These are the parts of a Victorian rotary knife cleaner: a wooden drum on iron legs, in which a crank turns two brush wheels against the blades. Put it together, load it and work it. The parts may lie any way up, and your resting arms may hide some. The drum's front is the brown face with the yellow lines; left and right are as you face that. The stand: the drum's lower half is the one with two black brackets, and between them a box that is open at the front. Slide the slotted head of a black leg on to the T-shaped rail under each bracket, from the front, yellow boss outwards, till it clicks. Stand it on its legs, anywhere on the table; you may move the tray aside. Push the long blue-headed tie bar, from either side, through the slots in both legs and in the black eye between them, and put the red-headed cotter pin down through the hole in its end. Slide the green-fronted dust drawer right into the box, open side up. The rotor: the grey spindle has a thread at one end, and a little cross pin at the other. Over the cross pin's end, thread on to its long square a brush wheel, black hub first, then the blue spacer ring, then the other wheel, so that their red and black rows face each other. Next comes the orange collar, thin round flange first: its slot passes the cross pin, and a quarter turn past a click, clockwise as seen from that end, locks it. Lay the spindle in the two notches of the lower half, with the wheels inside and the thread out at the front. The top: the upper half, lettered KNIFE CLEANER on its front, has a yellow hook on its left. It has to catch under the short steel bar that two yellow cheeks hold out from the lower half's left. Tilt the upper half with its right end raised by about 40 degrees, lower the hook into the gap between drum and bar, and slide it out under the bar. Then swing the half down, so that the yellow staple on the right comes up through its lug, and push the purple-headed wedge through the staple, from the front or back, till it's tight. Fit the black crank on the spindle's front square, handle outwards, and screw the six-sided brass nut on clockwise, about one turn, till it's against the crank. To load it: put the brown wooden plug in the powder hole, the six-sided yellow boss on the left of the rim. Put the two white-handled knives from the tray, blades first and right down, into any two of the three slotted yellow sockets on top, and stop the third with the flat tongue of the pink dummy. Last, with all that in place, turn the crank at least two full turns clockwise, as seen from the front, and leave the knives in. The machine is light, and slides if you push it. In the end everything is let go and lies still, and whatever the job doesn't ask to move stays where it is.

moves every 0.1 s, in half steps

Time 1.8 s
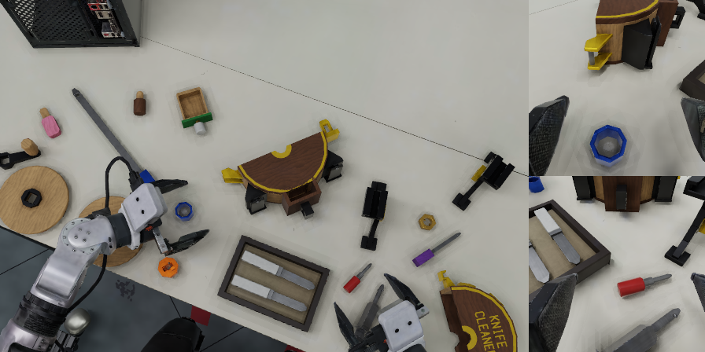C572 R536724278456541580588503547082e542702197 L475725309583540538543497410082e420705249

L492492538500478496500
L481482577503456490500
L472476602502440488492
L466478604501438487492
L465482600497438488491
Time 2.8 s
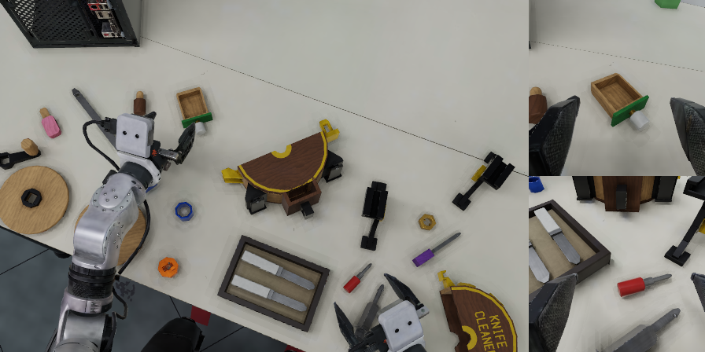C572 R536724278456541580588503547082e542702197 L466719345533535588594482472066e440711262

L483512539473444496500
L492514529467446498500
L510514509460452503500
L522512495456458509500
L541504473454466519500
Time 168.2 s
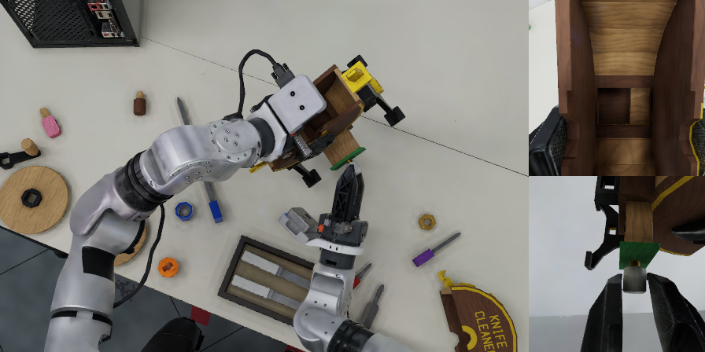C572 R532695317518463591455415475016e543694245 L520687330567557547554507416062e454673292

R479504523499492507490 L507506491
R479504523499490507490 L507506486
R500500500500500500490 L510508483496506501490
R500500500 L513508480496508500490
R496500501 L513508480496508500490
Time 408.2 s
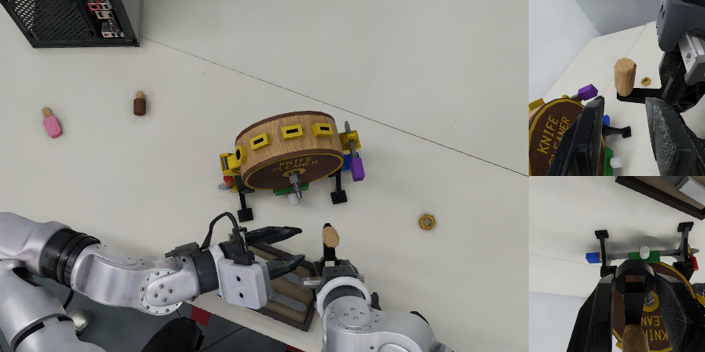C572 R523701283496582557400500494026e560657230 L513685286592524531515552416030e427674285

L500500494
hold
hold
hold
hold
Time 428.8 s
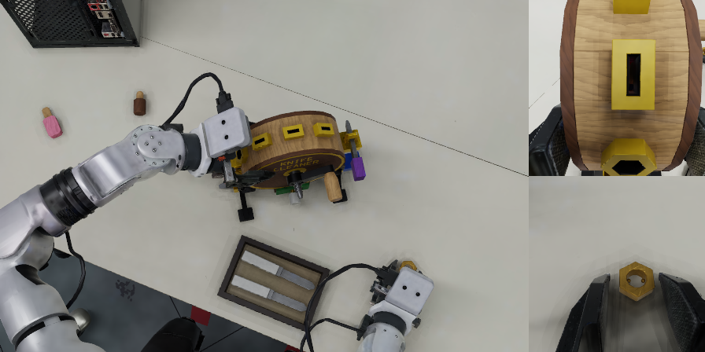C572 R558735287539552576589501454034e526713210 L503699322584551518520501402062e429673285

R496460489
R495450493
R493448494
R494448496
R496460500
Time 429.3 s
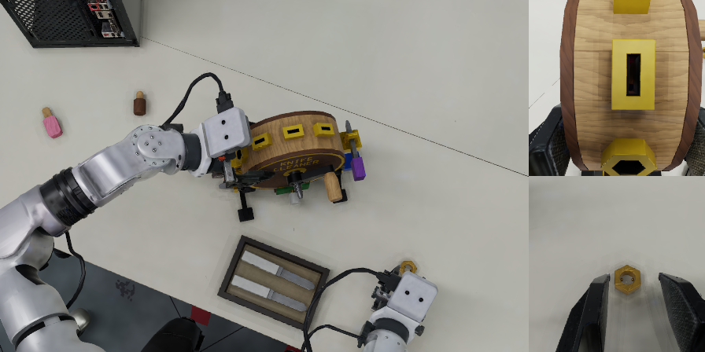C572 R557728284540553575588500453034e526713210 L503699322584551518520501402062e429673285

R497476503
R498486505
R497488508
R497486508
R497486508
R499490507
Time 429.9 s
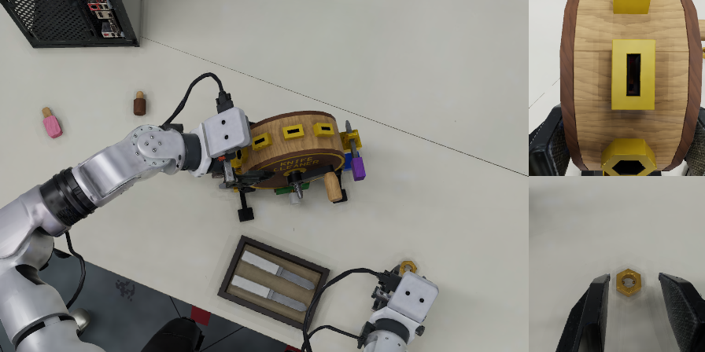C572 R557726285540552576588500453034e526713211 L503699322584551518520501402062e429673285

R500494504
R499496503
hold
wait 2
R529496491491492499500
R557494481482486499500
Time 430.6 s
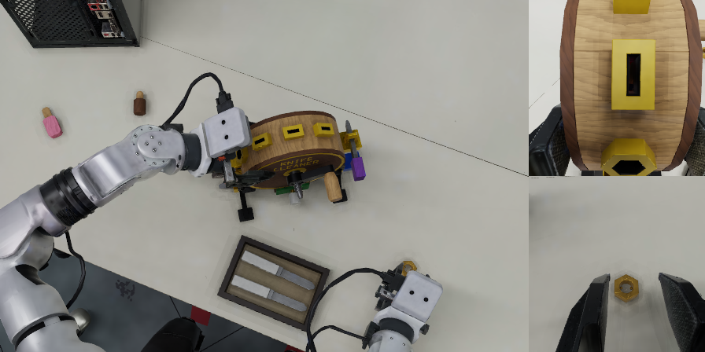C572 R559724285538552576590499456034e530712212 L503699322584551518520501402062e429673285

R547496483467476498506
R522500489458470502506
R501500493453466502507
R498502490451466502500
R493504492449466501505
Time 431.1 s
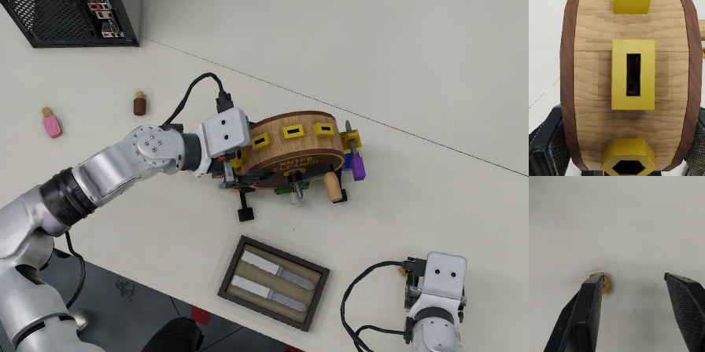C572 R564720285522572566597486482043e548701220 L503699322584551518520501402062e429673285

R487504494449464503500
R481504497451464507500
R485504495450466505500
R491504493449466501500
R496504491450468499500e514394546
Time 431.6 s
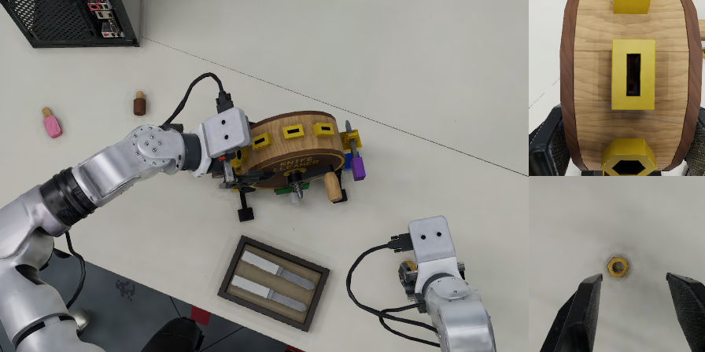C572 R558717287503591542597488520045e559678230 L503699322584551518520501402062e429673285

R508504493450470494500
R510508492450470494500
R513512490452470493500
R515510494454470493500
R518520497464478491500
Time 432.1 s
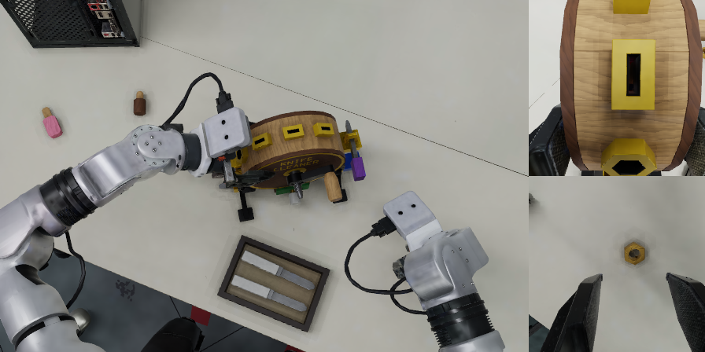C572 R555718287497600507587499550045e556663243 L503699322584551518520501402062e429673285

R522530500473484492500
R523532504489496494500
R522524511500502494500
R519510510504506494500
R516496513507504495500
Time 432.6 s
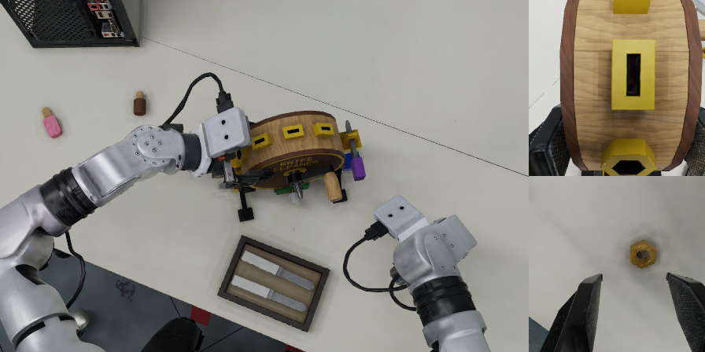C572 R555726285498600496583504555045e553666248 L503699322584551518520501402062e429673285

R516488513507504495500
R515488511507506497500
R515488511507506495500
R515486511505506496500
R514488507505504496500
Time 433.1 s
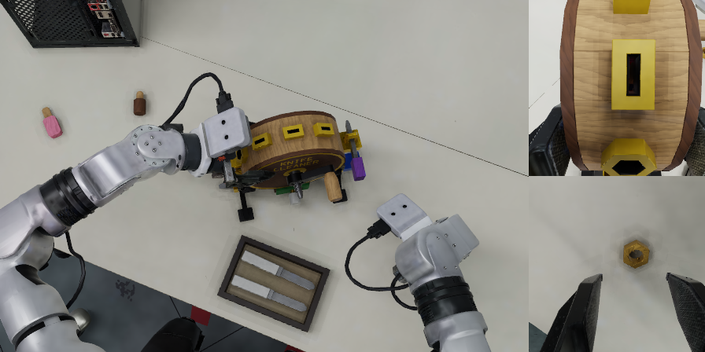C572 R557725286499600498584502555045e553666247 L503699322584551518520501402062e429673285

R507492508
R501496504
hold
hold
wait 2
R504520499500504500500
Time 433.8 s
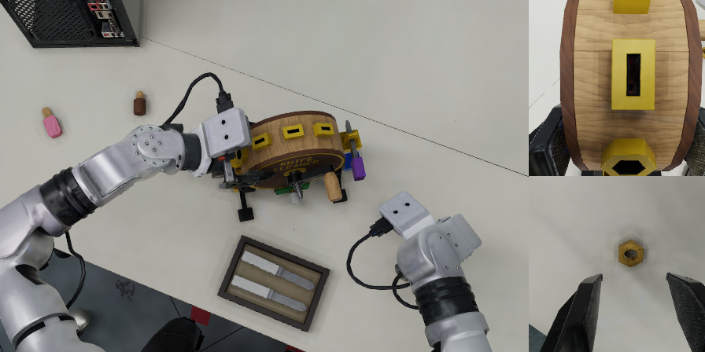C572 R557725287500600499584500554045e553666247 L503699322584551518520501402062e429673285

R506540498
R503548497499504503500
R498542501
R498532501
R498526501
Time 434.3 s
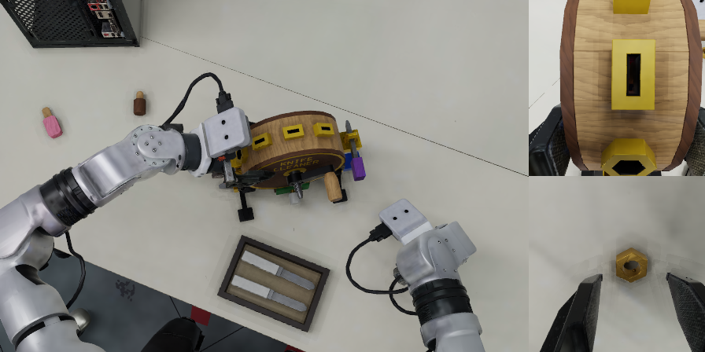C572 R558733286500600499585501552045e553670248 L503699322584551518520501402062e429673285

R498522501
R496520500
R497514499
R497510499
R497506499498500501460
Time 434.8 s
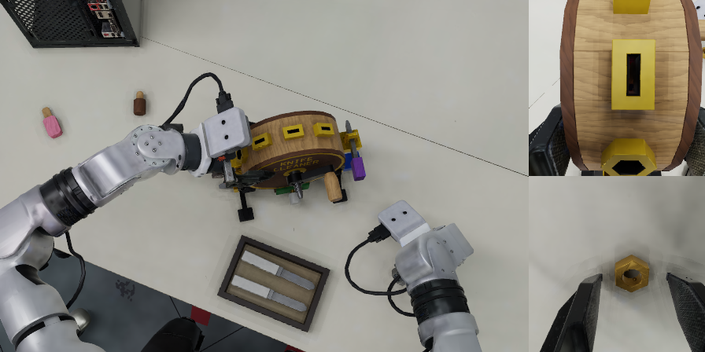C572 R558736286499600499585501552038e552672248 L503699322584551518520501402062e429673285

R497506499498500501460
R497506497498500501470
R499504498500500500477
R497504497498500501477
R497504497498500501477
R499504496
R497504497
R497504497
R497504497
R497504497
R497504497
R497504497
R497504497
R490466502509494496490
R483428505519490493490
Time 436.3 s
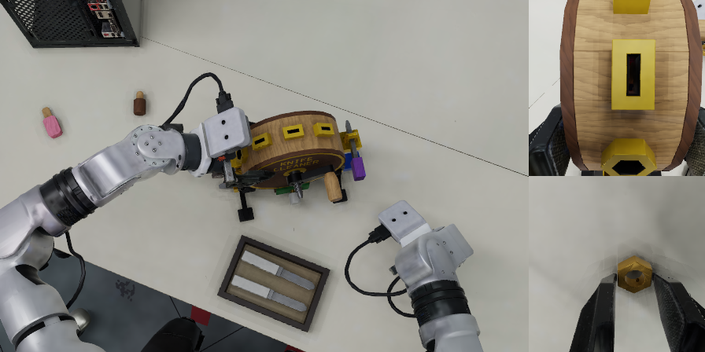C572 R559735286501600500585499552024e553672247 L503699322584551518520501402062e429673285

R463422509532480489490
R450438514543474485490
R443456514547470483490
R443456519551468482490
R448456521553468481490
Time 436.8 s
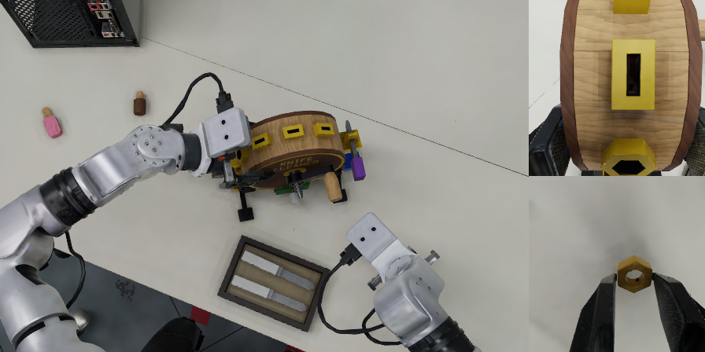C572 R549723288511594533571469564024e559671237 L503699322584551518520501402062e429673285

R452456519552470479490
R454456519552470479490
R454458519552470479490
R455462516552468479490
R458460519556470478490e506502478
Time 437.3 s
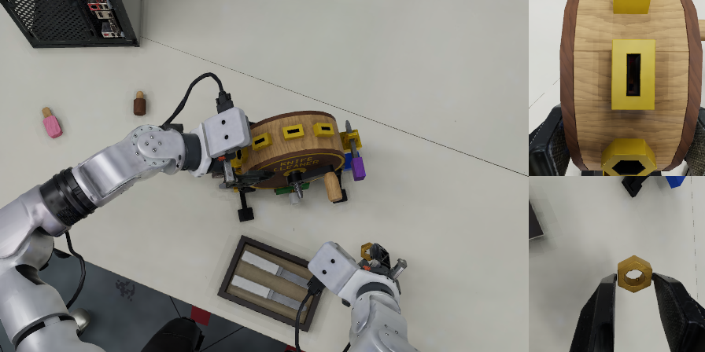C572 R539717291513573567549437560024e560676231 L503699322584551518520501402062e429673285

R455462518554470478490e504498483
R451470511550468480490
R451470511550468480490
R450470509549468478490
R448470510550468480490
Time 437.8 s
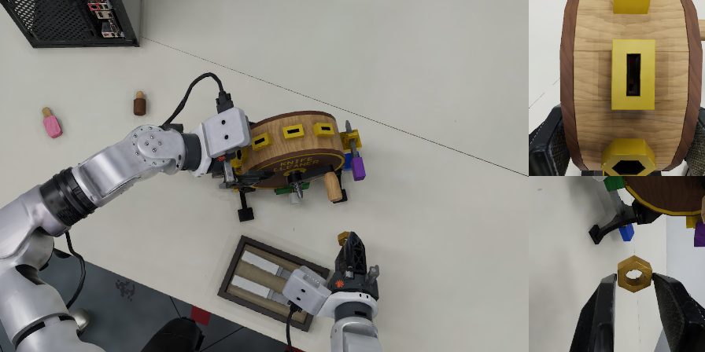C572 R530711294504542591524411540024e560677230 L503699322584551518520501402062e429673285

R444470510550466480490
R442468512552468479490
R443468514550468480490
R448472521545472482490
R454474525540474482490
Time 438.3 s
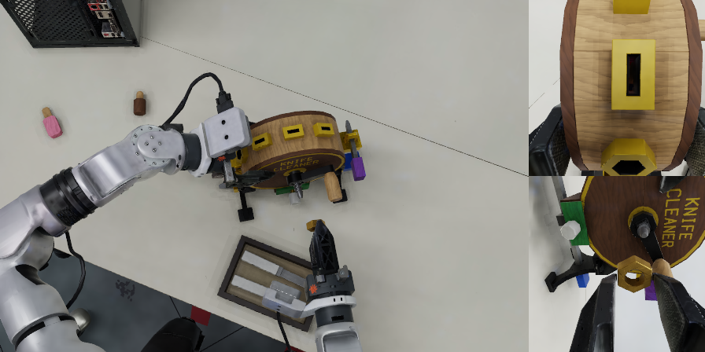C572 R518705298486508599504400509024e558681234 L503699322584551518520501402062e429673285

R467484531524484490490
R481490533511492496490
R491494521
R496492510
R499494503
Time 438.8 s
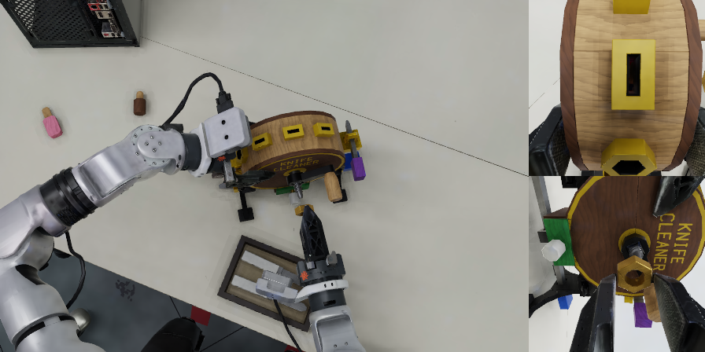C572 R515705303481502598500400502024e556682238 L503699322584551518520501402062e429673285

R496494501
R496494501
R498494501
R498494501
R497496499
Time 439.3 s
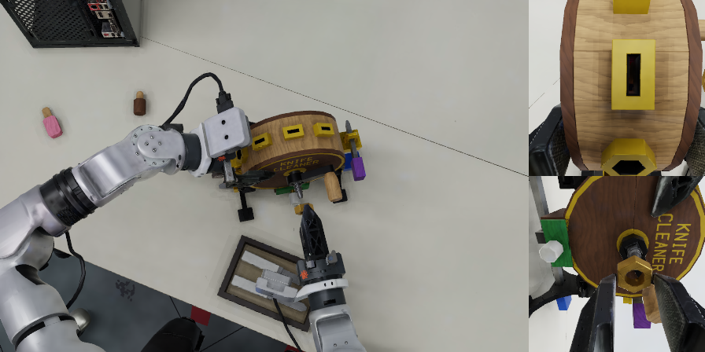C572 R515704303481501598500400502024e556681238 L503699322584551518520501402062e429673285

hold
hold
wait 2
R501498504
R500498506503500501490
R501498508
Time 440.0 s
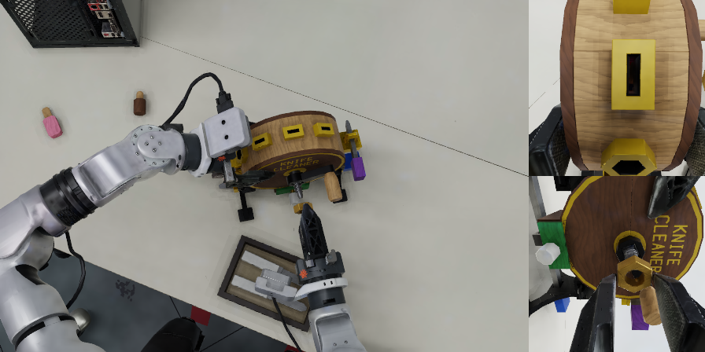C572 R515703304481501598501400501024e556681238 L503699322584551518520501402062e429673285

R501498508
R497500510
R496500512
R496502512
R498500512
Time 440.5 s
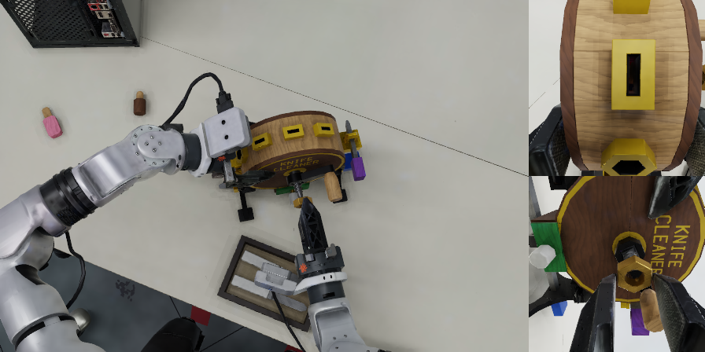C572 R515703306481500598501400500024e555682239 L503699322584551518520501402062e429673285

R498500512
R498500512
R496500512
R496500512
R499498513
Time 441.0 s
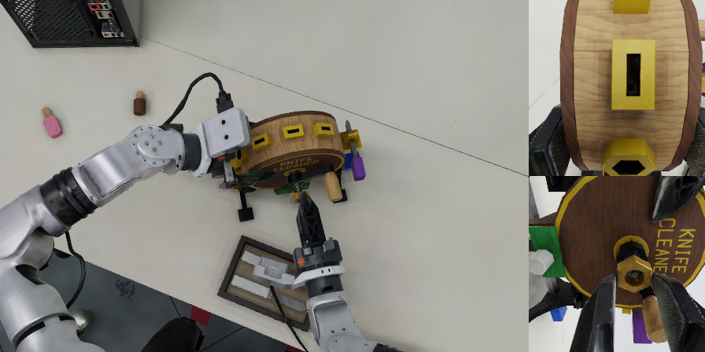C572 R514704308481501598501400501024e555682240 L503699322584551518520501402062e429673285

R499498513
R499498509
R500500500
hold
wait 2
R497498499493498535490
